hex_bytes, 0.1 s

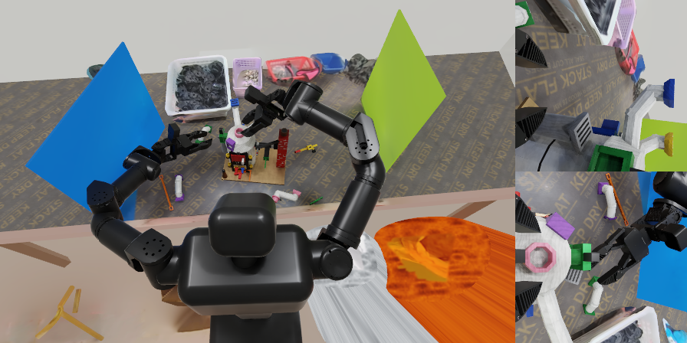R -64 921 721, -66 74 6, 9 0 100, 52. L -241 1067 781, 77 32 55, 59 -2 -81, 44. Camera 1178, -1 87 49, 100 1 0

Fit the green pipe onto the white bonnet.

8008008008008008007067DE75F7DB8D77E47BB894
